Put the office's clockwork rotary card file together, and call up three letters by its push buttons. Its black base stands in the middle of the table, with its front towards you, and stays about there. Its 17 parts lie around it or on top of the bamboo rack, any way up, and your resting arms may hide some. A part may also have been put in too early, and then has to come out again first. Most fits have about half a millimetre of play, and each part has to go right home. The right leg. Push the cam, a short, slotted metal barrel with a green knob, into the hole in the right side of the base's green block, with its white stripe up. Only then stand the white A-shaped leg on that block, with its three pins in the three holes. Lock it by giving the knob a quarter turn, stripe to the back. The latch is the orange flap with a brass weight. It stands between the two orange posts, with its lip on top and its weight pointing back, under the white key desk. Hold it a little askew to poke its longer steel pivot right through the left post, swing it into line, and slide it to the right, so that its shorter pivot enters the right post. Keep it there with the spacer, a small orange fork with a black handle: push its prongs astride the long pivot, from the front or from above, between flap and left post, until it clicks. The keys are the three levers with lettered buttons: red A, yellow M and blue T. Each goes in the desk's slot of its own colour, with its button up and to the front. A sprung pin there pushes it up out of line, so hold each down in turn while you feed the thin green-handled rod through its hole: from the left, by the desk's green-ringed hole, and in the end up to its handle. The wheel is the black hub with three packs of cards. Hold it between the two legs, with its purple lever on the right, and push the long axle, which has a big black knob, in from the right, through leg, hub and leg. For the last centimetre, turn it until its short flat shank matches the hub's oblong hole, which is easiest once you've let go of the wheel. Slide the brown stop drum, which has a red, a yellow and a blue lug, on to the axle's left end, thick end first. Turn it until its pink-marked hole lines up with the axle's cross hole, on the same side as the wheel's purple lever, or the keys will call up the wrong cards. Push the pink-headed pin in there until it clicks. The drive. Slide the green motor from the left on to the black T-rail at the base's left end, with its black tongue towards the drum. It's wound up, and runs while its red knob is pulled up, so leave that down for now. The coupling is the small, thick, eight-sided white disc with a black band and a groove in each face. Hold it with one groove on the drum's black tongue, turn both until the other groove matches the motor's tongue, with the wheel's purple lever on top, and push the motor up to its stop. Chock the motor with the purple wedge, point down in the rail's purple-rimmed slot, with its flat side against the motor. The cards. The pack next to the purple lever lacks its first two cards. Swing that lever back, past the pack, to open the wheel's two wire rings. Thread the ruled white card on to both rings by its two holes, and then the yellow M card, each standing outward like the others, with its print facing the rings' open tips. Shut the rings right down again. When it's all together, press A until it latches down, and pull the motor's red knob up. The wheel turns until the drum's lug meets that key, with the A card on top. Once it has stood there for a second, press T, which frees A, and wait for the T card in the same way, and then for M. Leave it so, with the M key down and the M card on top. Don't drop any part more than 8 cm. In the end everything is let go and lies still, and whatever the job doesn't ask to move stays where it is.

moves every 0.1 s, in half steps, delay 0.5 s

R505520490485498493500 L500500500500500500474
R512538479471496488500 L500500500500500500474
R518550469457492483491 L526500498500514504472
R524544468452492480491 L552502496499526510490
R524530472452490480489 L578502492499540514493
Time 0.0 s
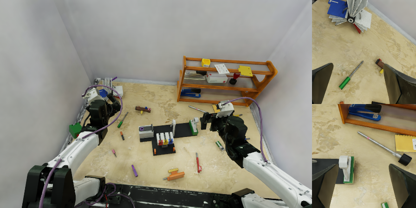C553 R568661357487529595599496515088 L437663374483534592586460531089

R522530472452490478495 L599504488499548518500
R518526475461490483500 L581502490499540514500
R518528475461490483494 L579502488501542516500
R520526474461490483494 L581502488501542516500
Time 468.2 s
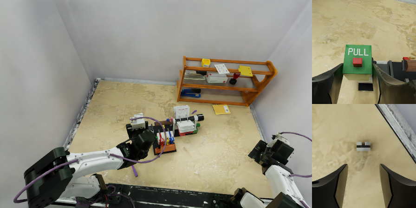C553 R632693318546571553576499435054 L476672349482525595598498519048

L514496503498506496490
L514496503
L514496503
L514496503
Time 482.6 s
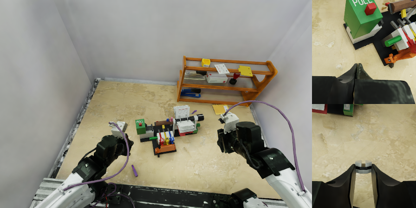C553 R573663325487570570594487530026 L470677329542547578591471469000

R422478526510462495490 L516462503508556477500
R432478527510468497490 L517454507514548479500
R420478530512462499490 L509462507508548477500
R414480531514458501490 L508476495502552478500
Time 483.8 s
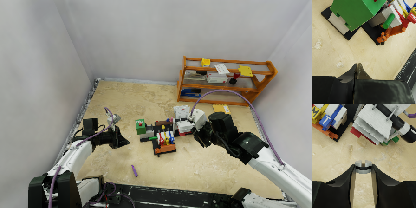C553 R543659331459570558565479573026 L465683332582546534557444440000

R414494529514456505490 L527472564503506482500
R408500529512452503490 L540470551503506484500
R402504530514448503490 L547470537503504484500
R416498525512456503490 L542468525503504484500
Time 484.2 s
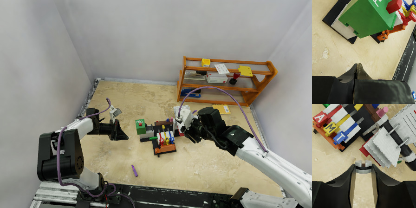C553 R532661335448570549549476584026 L463686342587544521546437437000

R411504523512454503490 L535470515503504484500
R409506519510450503490 L527472506501504486500
R419500518510458503490 L522474500501506486500
R413508517508454503490 L522474496501506486500
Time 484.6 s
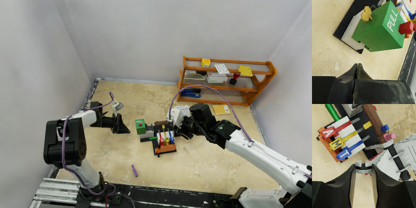C553 R522663339440569540531473591026 L466686349588543518544437436000

R413514515508450501490 L518476497501506486500
R425508512506458502490 L516476497501504486500
R427516512504460502490 L516476497499506486500
R434522507502464500490 L516476497499506486500
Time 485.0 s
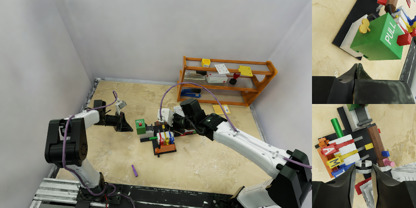C553 R513665343434568532515470594026 L468685351589543519544437435000

R442516504502470502490 L516476497499504488500
R448522504502476502490 L512480497499504490500
R460526499500480500490 L506486500500502494500
R466526503500486502490 L502490502
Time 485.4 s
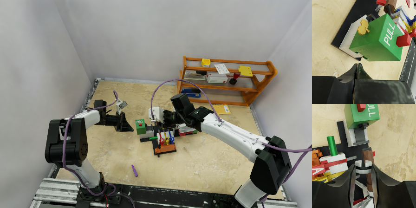C553 R502667348429567521497466594026 L469685351589542519543437435000

R470528504498488502490 L500496502
R478532500498492502490
R478530502498492502490
R480526502498494502490
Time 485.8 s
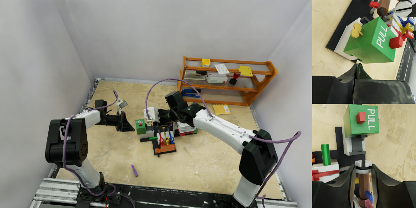C553 R496669351427567516487464592026 L471683351591538517539435434000

R482528501498494502490
R484528501498494502490
R484528503498494502490
R486532499496494502490
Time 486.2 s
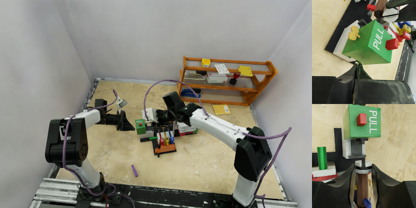C553 R495672352427567514485464592026 L471682351592537516538435434000

R488536497494494500490
R490532495496496500490
R492530495496496500490
R491524493496496500490
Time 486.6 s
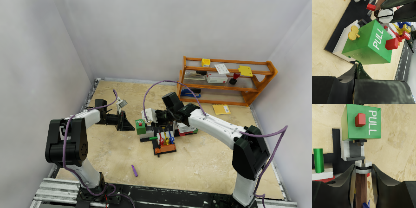C553 R494674353427567514485463592026 L471682351592537516538435434000

R493526492494496500490
R493526490494496498490
R493526490494496498490
R495526490494496498490
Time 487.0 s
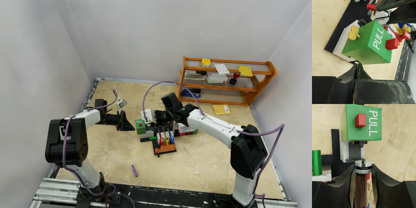C553 R493675354426566514484463592026 L471682351592537516538435434000

R497518492
R498510494
R498502496
hold
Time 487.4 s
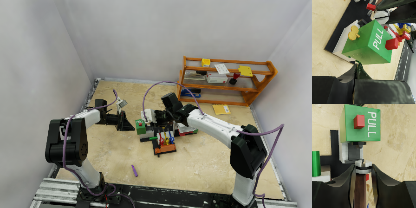C553 R493676354426566513484464592026 L471682351592537516538435434000

hold
hold
R504502500
R506500502
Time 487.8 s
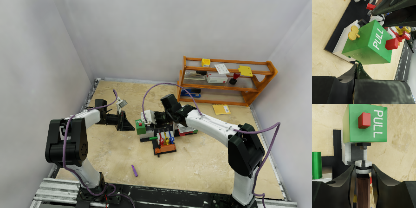C553 R493678353426567511483465592026 L471682351592537516538435434000

R508500501502500500490
R508498501
R508498501
R510492503
R512492503
R514492505
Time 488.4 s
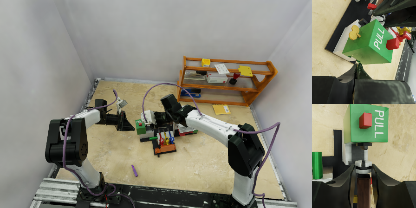C553 R493678353426567511482465592026 L471682351591537517538435434000

R516490503502504502490
R518490503
R518490503
R518486501
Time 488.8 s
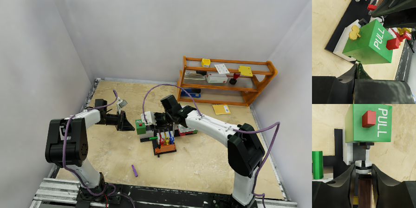C553 R493679353426567510481465592026 L471682351591537517538435434000

R516482499
R514480499
R512482499
R512484499
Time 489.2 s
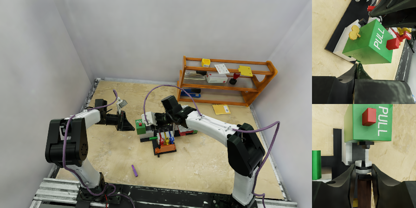C553 R493680353425566511481464591026 L471682351591537517538435434000

R510488499
R510494501
R510500505
R508504505
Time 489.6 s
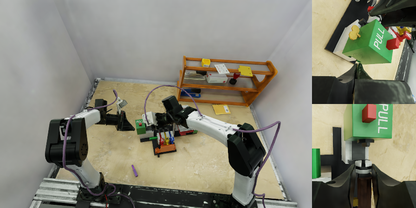C553 R494680353425565511482464591026 L471682351591537517538435434000

R509506507
R506506506
R506504506
R506504506
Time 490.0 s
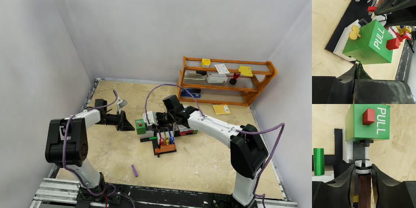C553 R494678352425565511482464591026 L471682351591537517538435434000

R506506506
R506504506
R506504504
R506504504
R506504504
R506504504
R504504504
R504504504
R504504504
R504504506
R504502506
R504502506
R496504504
R488504503
R482506501
R474506500
R478506500
R480506500
R482506499
R484506499
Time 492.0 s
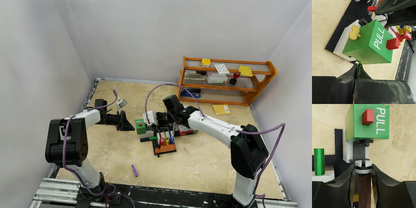C553 R494678352425565511483464592026 L471682351591537517538435434000

R484506501
R486504501
R488504501
R492504503
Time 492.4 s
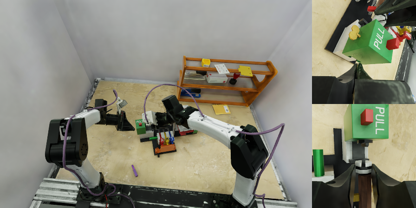C553 R494678352426566513484464592026 L471682351591537517538435434000

R494504502
R496504502
R498504504
R500504504
R502504504
R504504506
R504504506
R504504506
R504504506
R504504506
R504504506
R504504506
R504506506
R504506506
R504506506
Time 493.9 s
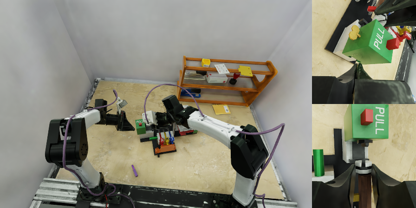C553 R494678352425565512484464592027 L471682351591537517538435434000

R504506506
R504506506
R504506506
R504506506
R496506504
R488508503
R482508501
R474508498
R476510498
R478508500
R480508500
R480508502
R482508501
R484508501
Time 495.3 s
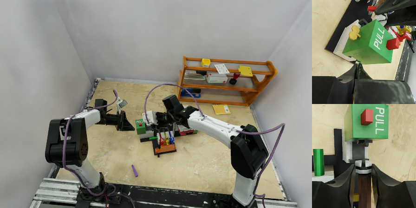C553 R494678352425565512483464592027 L471682351591537517538435434000

R486506503
R488508503
R490508503
R492508503
R494506504
R498508504
R500508504
R502508506
R504508506
R504508506
R504508506
R504508506
R504508506
R504508506
R504508506
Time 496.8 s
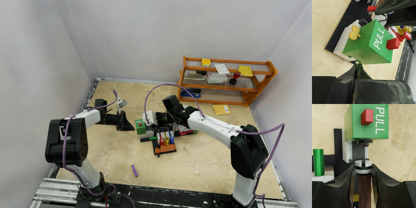C553 R494678352425565512483464592027 L471682351591537517538435434000

R504508506
R504508506
R504508506
R504508506
R504508506
R504508506
R504508506
R500510498492500495490
R497512492483500493490
R493508492479500492490
R489510493473500492490
R489510493471500492490
R489510491469498494490
R489510491470498496490
R489510491470496498490
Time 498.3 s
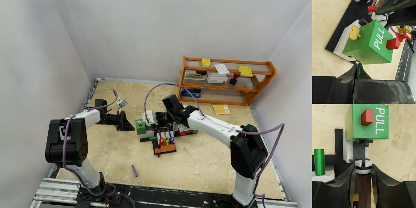C553 R494677352426566511483466592026 L471682351591537517538435434000

R488508495472496500490
R486508501476496502490
R490508501482496501490
R494508500488496503490
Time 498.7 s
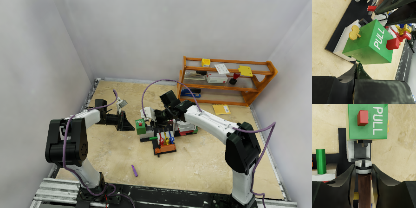C553 R494677353429571505483477596026 L471682351591537517538435434000

R494508500494498502490
R492508503496498504490
R492508503
R492508503
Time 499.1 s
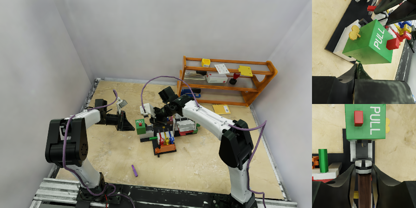C553 R494677353431572497483487598027 L471682351591537517538435434000

R492508503
R492508503
R492508503
R492508503
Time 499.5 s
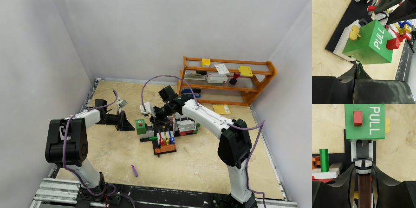C553 R494677353430572495483489598027 L471682351591537517538435434000

R492506503
R494506502
R494504500
R490498497
R485498491
R487498493
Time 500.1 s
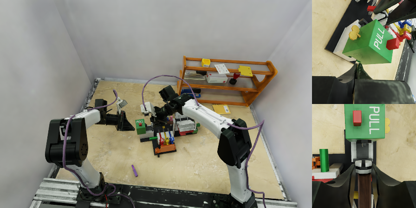C553 R494677353430571494483491598027 L471682351591537517538435434000

R493500488498496500490
R499500486496494498490
R505502484492494499490
R507502483490494499490
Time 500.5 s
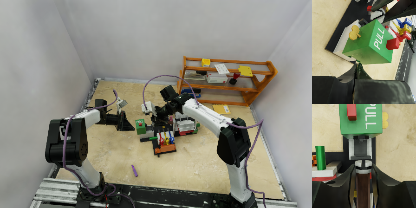C553 R495678354430572495484492598026 L471682351591537517538435434000

R505502490488494499490
R502498496486496501490
R502498496488496501490
R504498494490496503490
R504498494494496502490
R504498494496496502490
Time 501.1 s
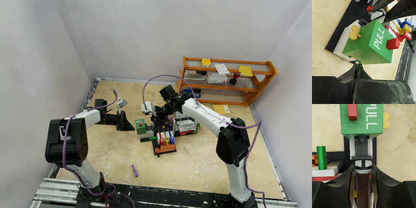C553 R495678354431572493483494598027 L471682351591537517538435434000

R504498494
R504498494
R502498496
R502498496
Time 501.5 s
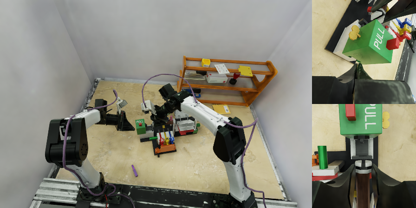C553 R495678354432572490483498599027 L471682351591537517538435434000

R502498496
R502498496
hold
hold
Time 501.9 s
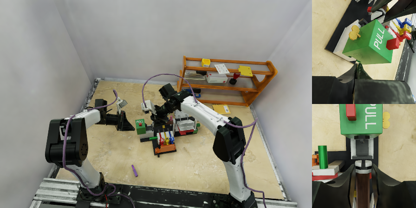C553 R495678354432572489482498598027 L471682351591537517538435434000

hold
L510498505
L519498511500498500500
L529500512
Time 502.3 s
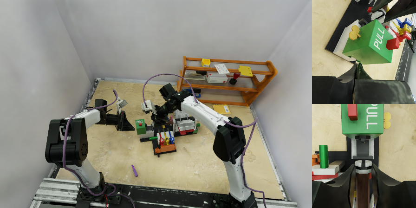C553 R495678354431571488481498598027 L471682351591537517538435434000

L533500512
L533500512
L531498512
L523498510
L519496511504498504500
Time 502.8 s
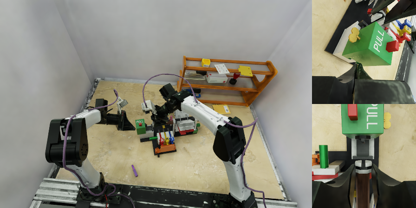C553 R495678354431571488481498598027 L472682351591537516538435434000

L517494511504498504500
L513494509504498504500
L511494507504498504500
L509496507504498504500
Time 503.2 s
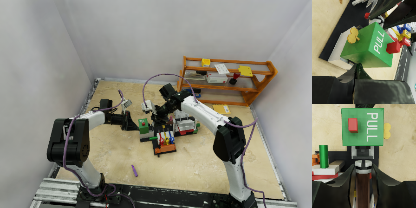C553 R495678354431571488481498598027 L478683351592536515537433435000

L511496507504498504500
L513496507506498504500
L513496507504498504500
L512496505504498504500
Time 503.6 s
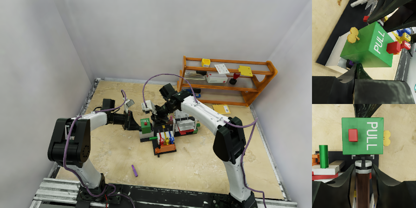C553 R495678354431571488481498598027 L480683352592537515537433435000

L508494505
L506494506506498502500
L504494506506498502500
L504494506506500502500
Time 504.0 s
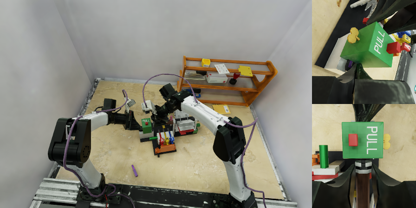C553 R495678354431571488481499598027 L481683352592537515537433436000

L504494506506500502500
L504494506506500502500
L504494506506500502500
L504494506506500502500
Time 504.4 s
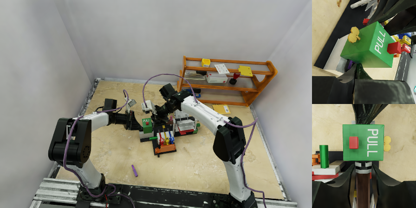C553 R495678354431571488481499598027 L482683352592537515538433436000

L504494506506500502500
L504494506506500502500
L504496504506502500500
L504496504506502500500
L504496504
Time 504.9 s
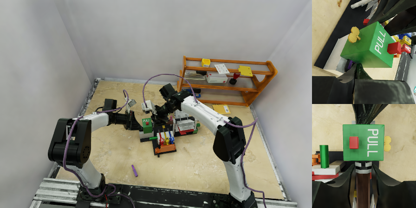C553 R495678354431571488481499598027 L482683352591538516539433436000

L504496504
R500500500500500500523 L486496495504504498500
R500500500500500500523 L465498487504506498500
R514488499498500500520 L453498490504504498500
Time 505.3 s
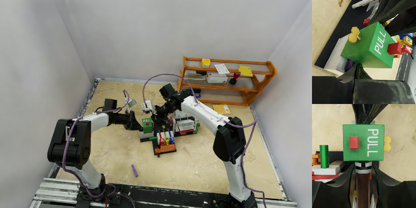C553 R495678354431571488481499598027 L482683352591539517540434436000

R514470503 L445496488500500496500
R514458503504496506500 L445494494496496496500
R504458504507494508500 L461494491494498496500
R498456506509492509500 L477492490494500496500
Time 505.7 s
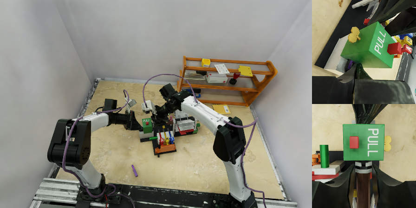C553 R497680353433573486482502598047 L482684352591539516539436434000

R489456511511492511500 L487492489492502495500
R487452515513494513500 L489492489492500495500
R489450517513494513500 L489492491492500495500
R487448517513494513500 L487492491492500495500
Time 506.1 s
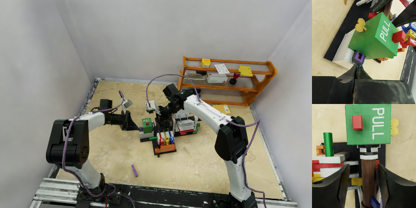C553 R503679352435574485485506599048 L475684353590539519541438433000

R485446519515494515500 L489492493492500495500
R483446519515494515500 L493494490492500495500
R481452515513494515500 L499500490492500497500
R477456516513494515500 L501504490494500496500
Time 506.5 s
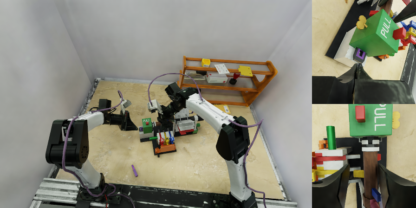C553 R504678352435575485484506599048 L475684352590540518541439432000

R473458514513494515500 L502504494
R469458514515492515500 L502506498
R471458514515492515500 L500506498
R469458514515494515500 L500506498
